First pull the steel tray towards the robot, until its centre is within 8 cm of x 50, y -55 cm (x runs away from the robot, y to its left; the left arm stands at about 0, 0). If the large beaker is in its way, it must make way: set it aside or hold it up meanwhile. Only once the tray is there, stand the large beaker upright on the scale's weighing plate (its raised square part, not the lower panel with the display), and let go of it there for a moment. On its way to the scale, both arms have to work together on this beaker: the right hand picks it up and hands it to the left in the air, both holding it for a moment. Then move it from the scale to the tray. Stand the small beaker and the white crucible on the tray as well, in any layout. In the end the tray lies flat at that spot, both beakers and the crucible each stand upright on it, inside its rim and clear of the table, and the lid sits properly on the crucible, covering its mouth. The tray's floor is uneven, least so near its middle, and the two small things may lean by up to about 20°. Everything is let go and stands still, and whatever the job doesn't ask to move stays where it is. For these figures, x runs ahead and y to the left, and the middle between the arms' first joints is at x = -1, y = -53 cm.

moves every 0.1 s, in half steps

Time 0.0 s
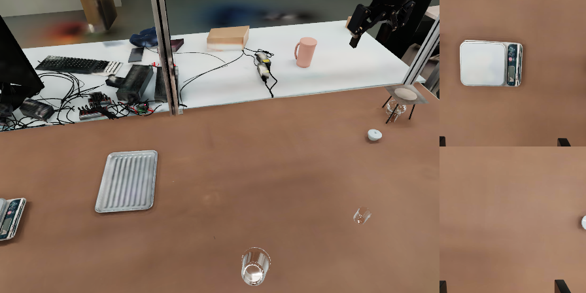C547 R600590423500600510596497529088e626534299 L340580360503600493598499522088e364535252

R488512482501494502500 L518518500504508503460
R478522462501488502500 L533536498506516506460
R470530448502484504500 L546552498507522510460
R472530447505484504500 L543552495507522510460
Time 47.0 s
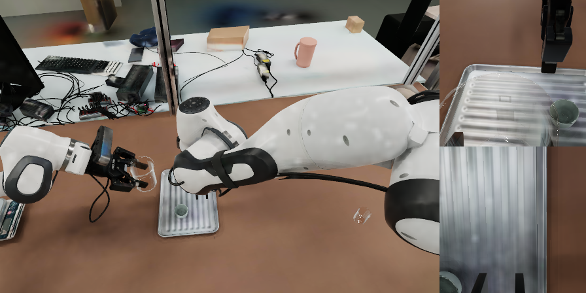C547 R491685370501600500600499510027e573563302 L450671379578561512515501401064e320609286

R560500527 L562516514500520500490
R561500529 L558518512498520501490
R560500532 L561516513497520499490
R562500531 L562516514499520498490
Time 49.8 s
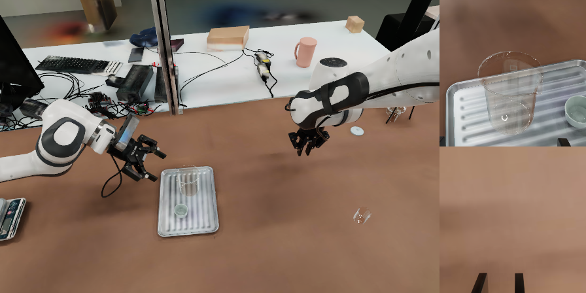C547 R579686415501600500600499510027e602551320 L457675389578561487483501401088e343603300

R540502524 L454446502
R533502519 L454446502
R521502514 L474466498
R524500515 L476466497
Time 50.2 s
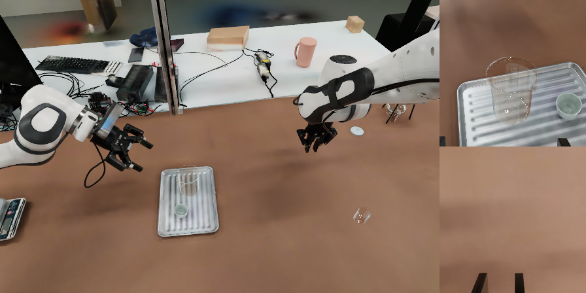C547 R585686418501600500599499510027e604552322 L449666390578561487483501401088e338598297

R529500516 L470458500
R540502520 L451442506
R528502514 L464458501
R530502518 L475466500
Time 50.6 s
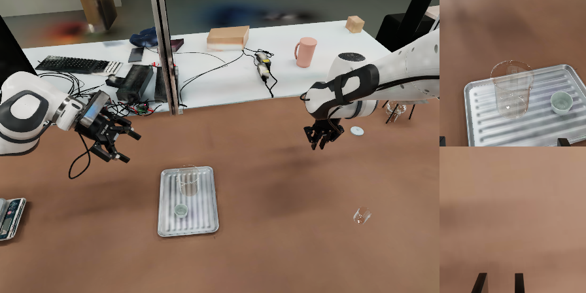C547 R592686421501600500599499510027e606553324 L441657391578562487483501401088e335594294

R544500527 L476464502
R566502535 L476468502
R564502534 L486486496e503482496
R553502531 L509504495
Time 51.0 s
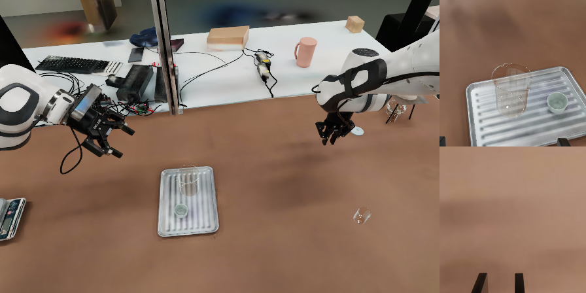C547 R604686428501600500600499510027e609554328 L438653392578561487483500401088e334592293

R553502531 L509504500
R561502533
R561500533
R558502532
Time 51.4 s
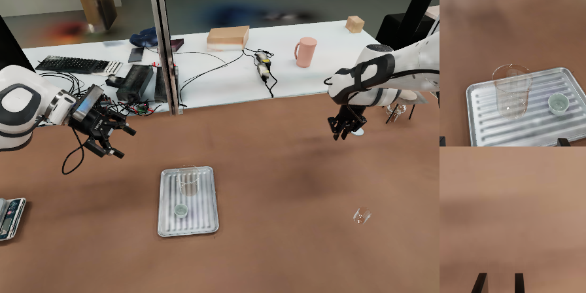C547 R617686434501600500600499510027e613557332 L438653392578561487483500401088e335591293

R555502532
R558502532
R558502532
R558502532
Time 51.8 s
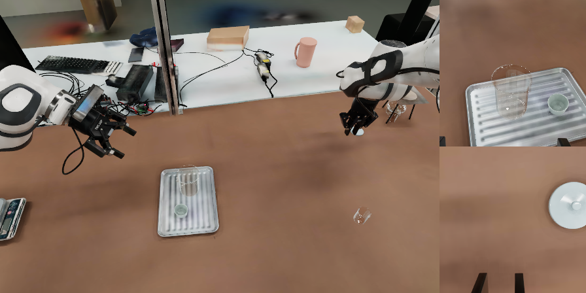C547 R629687441501600500600499510027e617561336 L438653392578561487483500401088e335591293

R555502532
R531502520
R525500516
R525500516
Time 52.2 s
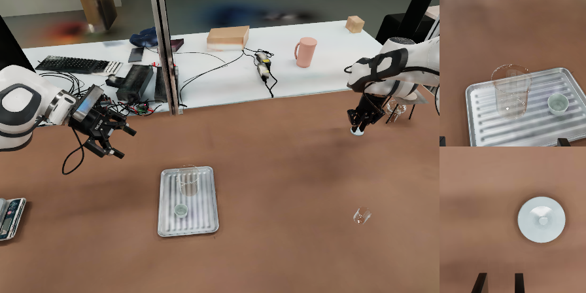C547 R636687444501600500599499510027e620564339 L438653392578561487483500401088e335591293

R535502520
R528502514
R513502511
R510500510
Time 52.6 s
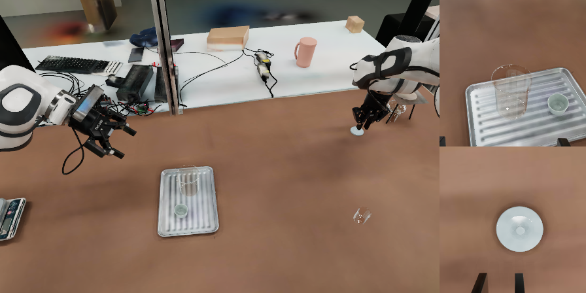C547 R642687447501600500599499510027e623566341 L438653392578561487483500401088e335591293

R515502510
R516502509
R511500508
R511500508
